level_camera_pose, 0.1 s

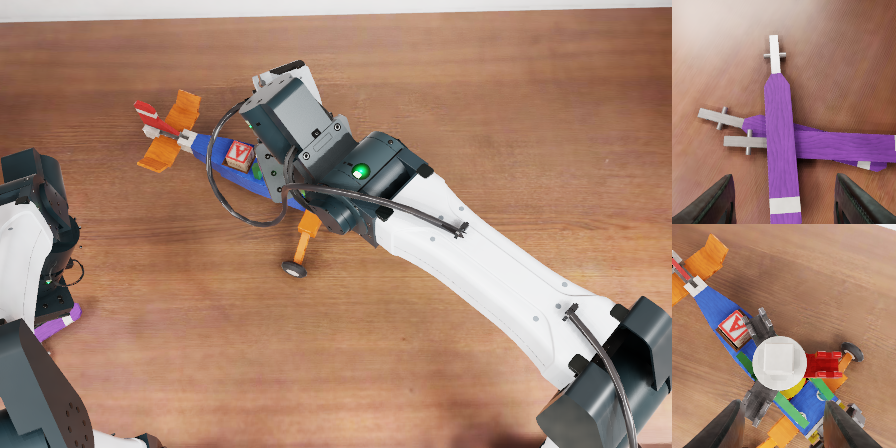R -55 659 352, -26 75 61, 92 1 38, 39. L -410 789 185, -52 81 -26, -49 -3 87, 49. Camera 904, -1 93 36, 100 1 0
R486665338474575561592501538039 L398697296448581474451497587049

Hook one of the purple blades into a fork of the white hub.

R486665338474575561592501538040 L396700295449581471448499586050
